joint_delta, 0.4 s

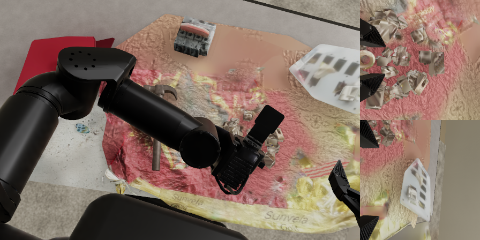R joints 20 -8 -30 -152 10 67 53, 380 -342 186, 80 20 -57, 25 -97 1, 103. L joints -68 13 -104 -103 123 1 73, 358 -123 32, 38 -16 -91, -26 -96 6, 45. Camera 150 -1 859, 24 10 -97, 37 -93 0

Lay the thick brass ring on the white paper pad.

L506500495491493491507501
